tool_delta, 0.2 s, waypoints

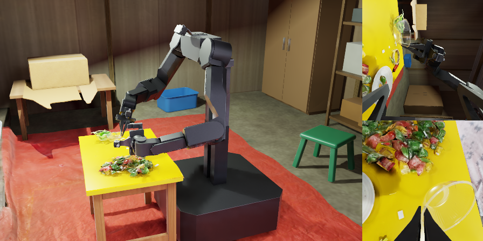R -307 713 1745, -17 78 -60, -95 -30 -12, 4. L -226 643 1568, -35 3 94, -2 -100 3, 99. Base. Camera 807, 0 34 94, 100 0 0

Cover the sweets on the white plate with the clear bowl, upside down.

R507492492501515505496 L501499500500500500501 B499500500
